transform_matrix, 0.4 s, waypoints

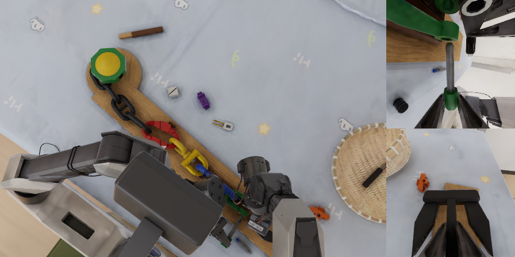R 259 -219 73, -4 -41 -91, -99 -8 8, 14. L 143 -154 68, -22 -86 -47, 10 -50 86, 20. Camera 167 -38 1190, 15 11 -98, 58 -82 0
right matrix: 0.111 -0.993 -0.041 0.259 -0.907 -0.085 -0.411 -0.219 0.405 0.083 -0.911 0.073; gripper: 0.014
left matrix: 0.971 0.100 -0.217 0.143 -0.141 -0.495 -0.857 -0.154 -0.193 0.863 -0.467 0.068; gripper: 0.020

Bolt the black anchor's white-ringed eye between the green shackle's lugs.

right matrix: 0.114 -0.993 -0.042 0.259 -0.907 -0.087 -0.412 -0.220 0.406 0.085 -0.910 0.073; gripper: 0.000
left matrix: 0.970 0.104 -0.218 0.144 -0.139 -0.496 -0.857 -0.153 -0.198 0.862 -0.467 0.065; gripper: 0.000
